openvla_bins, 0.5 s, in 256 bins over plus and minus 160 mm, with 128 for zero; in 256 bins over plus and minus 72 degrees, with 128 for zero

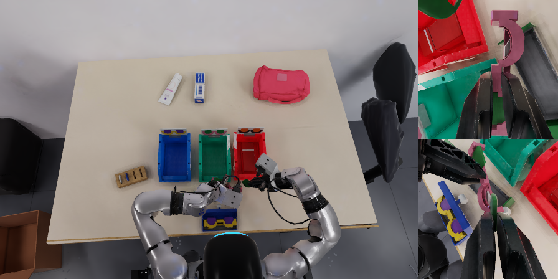R 139 146 925, -73 20 65, 48 -52 70, 4. L 60 161 965, 44 -1 90, -32 93 17, 8. Camera 1035, 0 -41 -91

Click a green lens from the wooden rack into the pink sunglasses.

127 128 128 128 128 128 0 138 120 120 168 141 160 0
